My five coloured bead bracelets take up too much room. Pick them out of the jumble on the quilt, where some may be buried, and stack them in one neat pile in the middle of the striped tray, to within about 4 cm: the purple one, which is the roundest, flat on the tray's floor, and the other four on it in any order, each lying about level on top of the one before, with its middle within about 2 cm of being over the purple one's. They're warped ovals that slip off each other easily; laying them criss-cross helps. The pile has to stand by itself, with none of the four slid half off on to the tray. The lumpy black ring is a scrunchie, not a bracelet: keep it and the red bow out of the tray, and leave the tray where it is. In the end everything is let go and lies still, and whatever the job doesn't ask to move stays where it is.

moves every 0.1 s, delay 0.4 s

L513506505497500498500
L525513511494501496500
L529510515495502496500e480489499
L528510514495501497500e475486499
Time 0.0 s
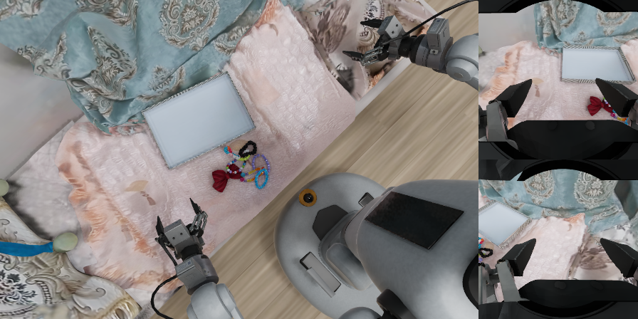C583 R575715367430555545553498585099e701674279 L452722250460557572587500549099e530678121

L531513513494502497500
L535515515494502495500
L521507511497501497500e479495505
L521507512497501497500e476493506
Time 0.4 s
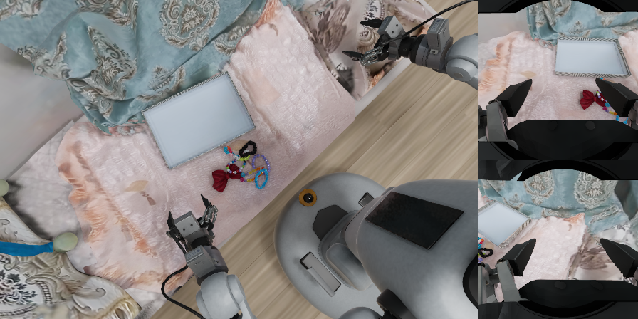C583 R575715367430555545553498585099e701674279 L460726254462564567587499549099e526677122

L525513512494501497500
L534515515494502496500
L522508511496502497500e472492511
L521509510496502497500e473495514
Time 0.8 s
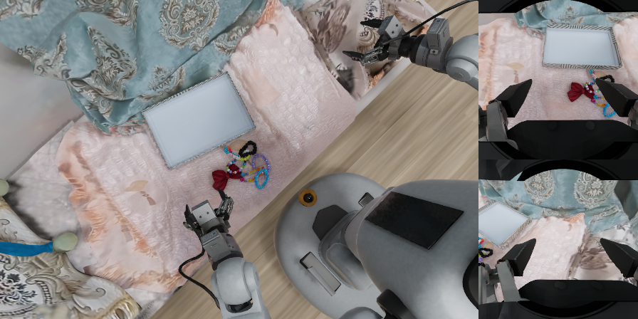C583 R575715367430555545553498585099e701674279 L471732258467570563588498548099e518676124

L523512512495501497500
L532517514494501496500
L520509510496501498500e478502520
L520510510496501497500e480503521
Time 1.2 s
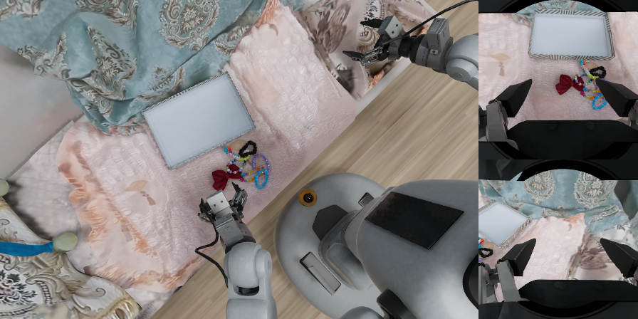C583 R575715367430555545553498585099e701674279 L481737262471577557588498547099e508676130

L522514511494501497500
L531518514494502495500
L519511510496501497500
L518511509496501498500e489509524
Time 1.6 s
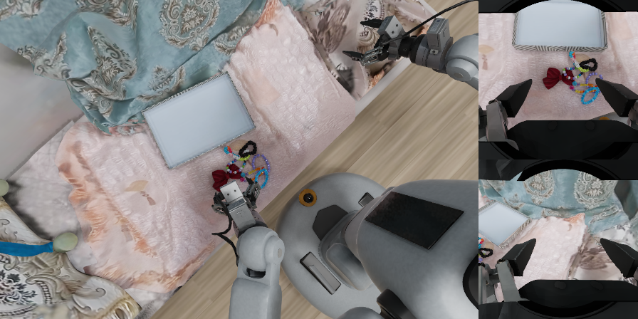C583 R575715367430555545553498585099e701674279 L491742266475582552588497547099e500679139

L523514511494501497500e489513530
L527516512494501496500
L518511510496500497500
L515510507497500498500e492504519
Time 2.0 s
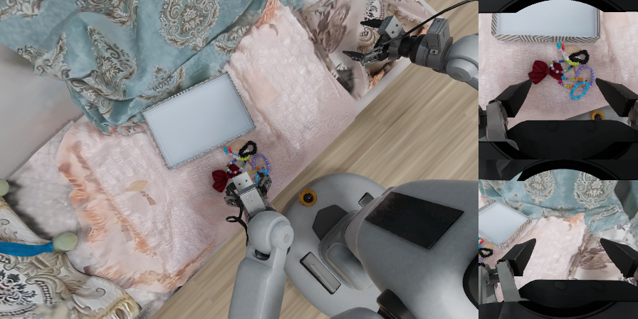C583 R575715367430555545553498585099e701674279 L500748270480587546589496546099e495685149

L512509506497500498500e488499519
L511508505497501498500
L508506505
L507505504498500499500e489496514
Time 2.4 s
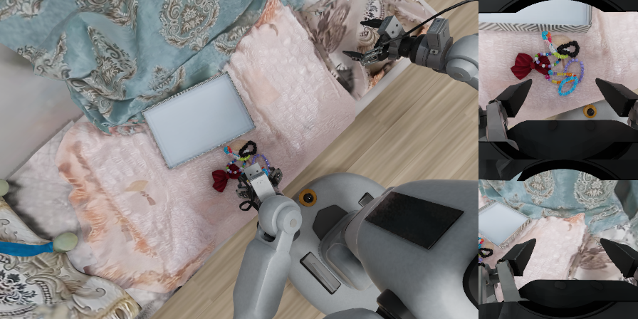C583 R575715367430555545553498585099e701674279 L509753273485590540589495545099e494690158

L506504503e485491515
L502503503
L505505502498500500500
L506504503498500499500e489494514
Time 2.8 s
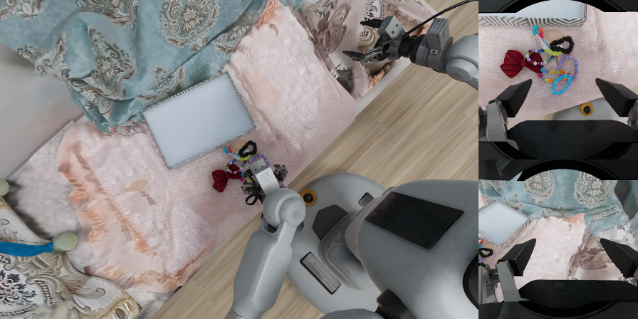C583 R575715367430555545553498585099e701674279 L513756275487592537589495545099e491691164

L504502503e484487513
hold
hold
hold
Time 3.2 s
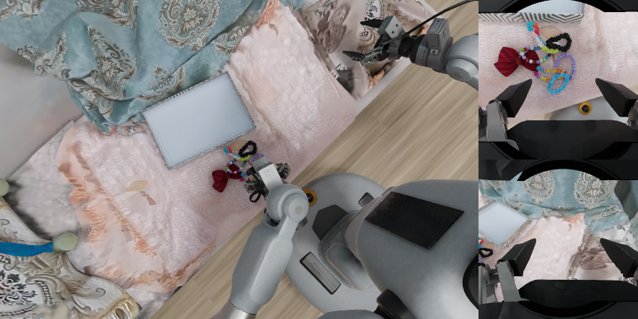C583 R575715367430555545553498585099e701674279 L516758276487593535589495545099e488690169

hold
L504507503500501500494
L507514506500502500494
L509519508500502500487e495499514
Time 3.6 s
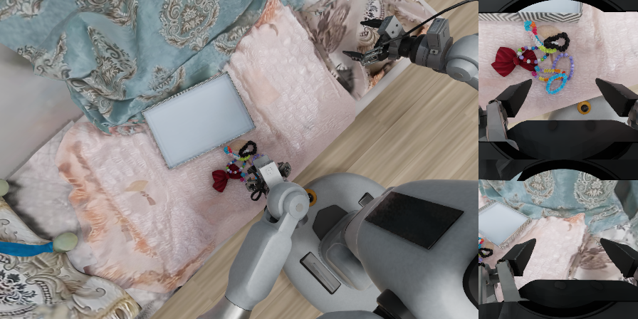C583 R575715367430555545553498585099e701674279 L517758277488593534589495545099e484687173

L508520507500501500487e492496516
L505519509500502500487
L505519509500502500487
L502520508500502501487
L503521507500502500487e497499513
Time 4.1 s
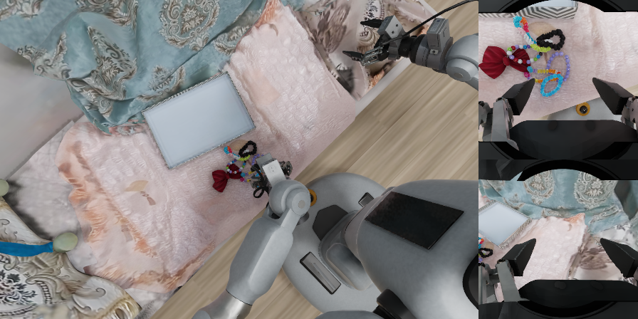C583 R575715367430555545553498585099e701674279 L520763279489593535590494543088e484688176

L502522507500501500487e495497514
L498520509501501501487
L498520508500501501487
L498519506500501500487
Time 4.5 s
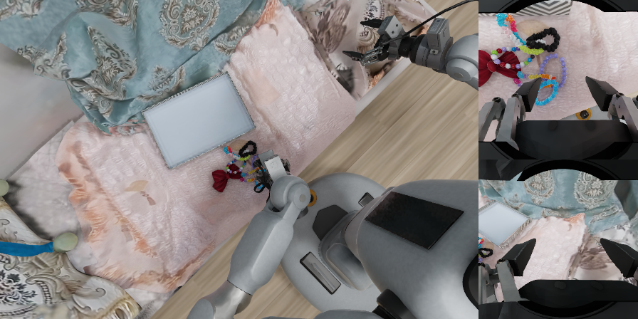C583 R575715367430555545553498585099e701674279 L522771283490593535591494541070e483689180

L499515505500500500487
L498511503499500500487e497497509
L500505502500500500487e496496508
L499501502500500501487
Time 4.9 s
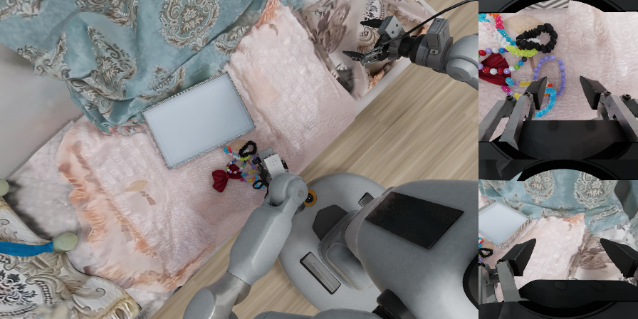C583 R575715367430555545553498585099e701674279 L521778286490593536592494540055e483689184

L501500500500500500487
L500499501500500500487
L500499500500500500487
L500499501500500500487
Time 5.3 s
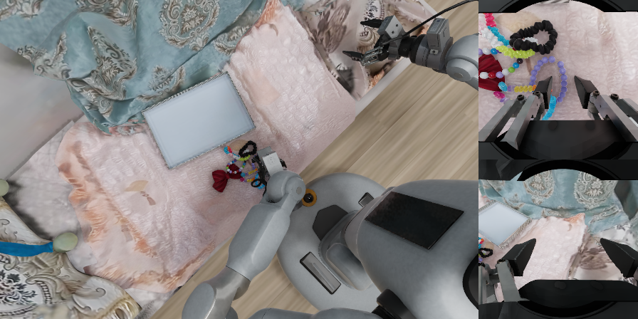C583 R575715367430555545553498585099e701674279 L521782287491593536592494539036e482689187

L500500500500500500489
L500499500500500500491
L500499501500501500493
L500499501500501500495
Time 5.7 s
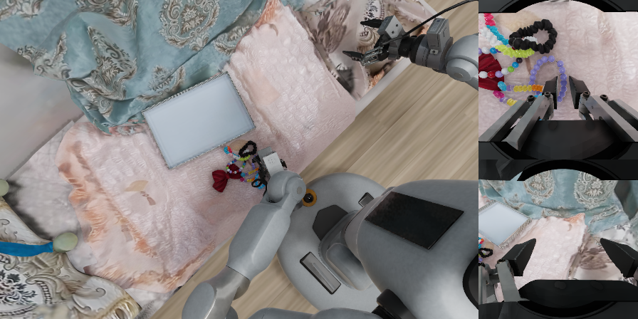C583 R575715367430555545553498585099e701674279 L521783287491593536592494540018e482689187

L500499501500500500495
L500500500500500500495
L499494502500500500504
L499488504
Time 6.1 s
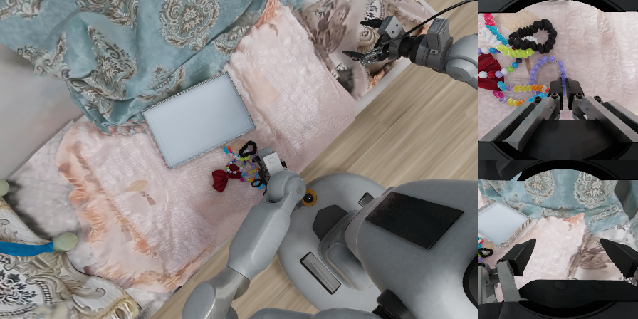C583 R575715367430555545553498585099e701674279 L521783287491593536592494539008e482689187

L497483510
L497482514
L497481517e492491515
L498481516e491489517
L498479511
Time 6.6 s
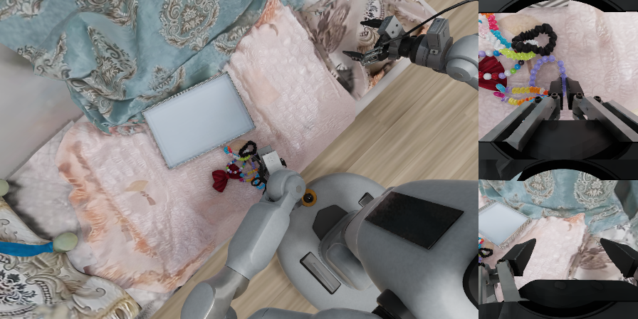C583 R575715367430555545553498585099e701674279 L521781288491593535592494539008e482688188

L500478504
L502485502
L501493501
L501499500
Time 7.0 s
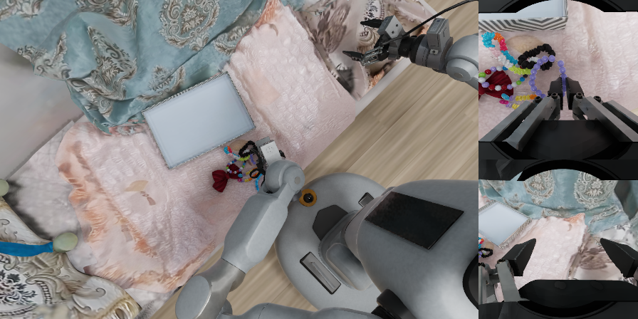C583 R575715367430555545553498585099e701674279 L519774293491593535592494539008e479685193

hold
hold
L489485506499505502500
L478470512498510504500
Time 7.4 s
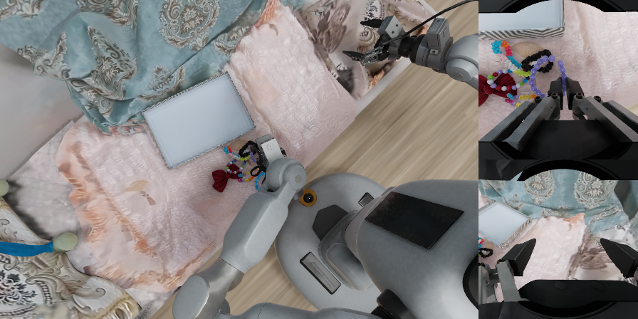C583 R575715367430555545553498585099e701674279 L519769294491593536592494539008e478683194

L468473520499510504500
L468488520499510503500e483468516
L465497518498508503500e483467517
L472498512498505503500
L474502512499505503500
L474506515498508503500e492477517
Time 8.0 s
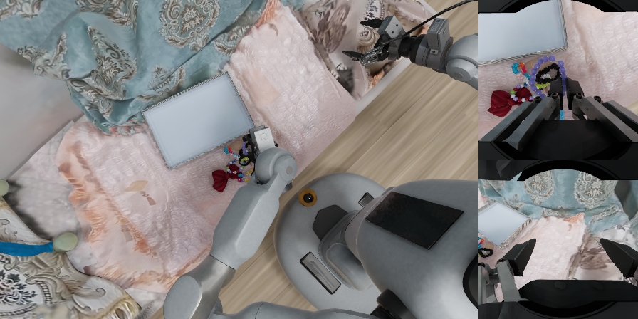C583 R575715367430555545553498585099e701674279 L513761298492593535596498529008e474677196

L465507518498508504500e490464525
L472503513499506503500
L473507511498505503500
L473511514498507503500e499480522
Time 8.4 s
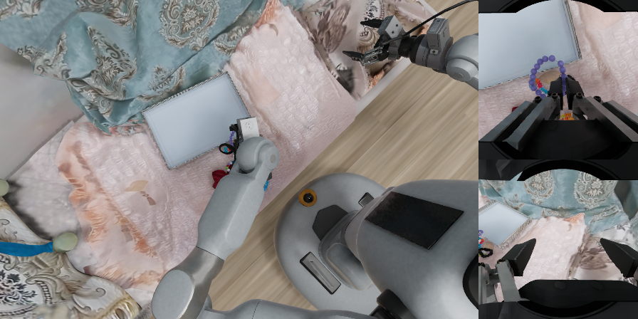C583 R575715367430555545553498585099e701674279 L501761304493594533599501517008e470667202

L467511516498508504500e499478526
L472508511498505503500
L478509509498504502500
L483510508499505502500e502486519
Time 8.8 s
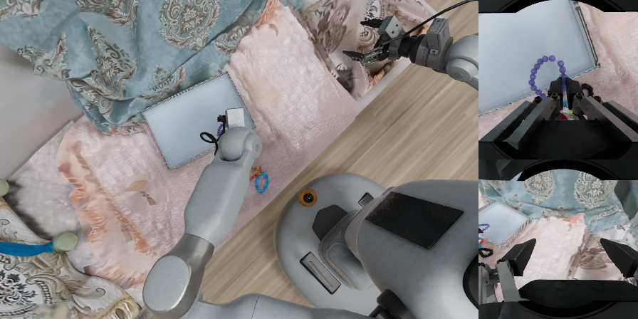C583 R575715367430555545553498585099e701674279 L492764310493595532600505507008e467658209

L483508507499504502500e502482521
L485506506499503502500
L488505506499502502500
L491505504e503488515
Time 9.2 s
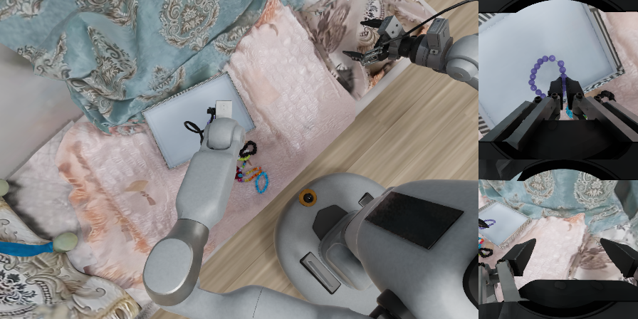C583 R575715367430555545553498585099e701674279 L483767315493595531600507499008e467653216

L493504504500502501500e504483517
L492502504500503501500
L492503503
L493503504499502501500
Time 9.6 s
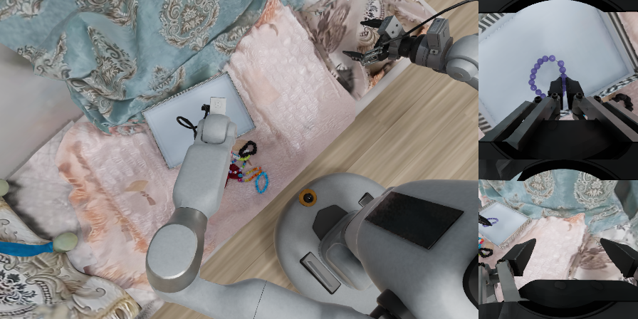C583 R575715367430555545553498585099e701674279 L478770317493595530599509494008e469648223

L496502503e505486516
Le504486513
L497499500
hold
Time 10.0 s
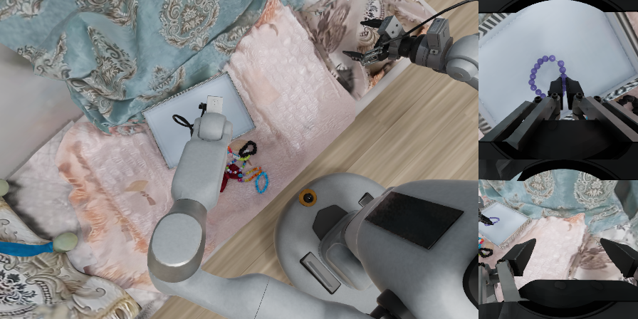C583 R575715367430555545553498585099e701674279 L476771318493595530599510491008e469644227

hold
hold
L492503505501499500500
L484506509
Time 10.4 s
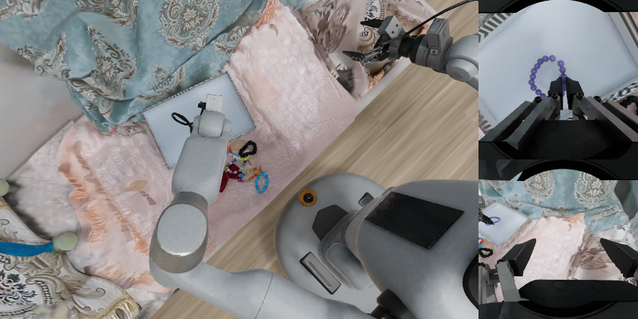C583 R575715367430555545553498585099e701674279 L475772319493595529599511490008e471641231

L482512509
L485515508500499501500e508507514
L492516503e507506512
L496514502
L499510500
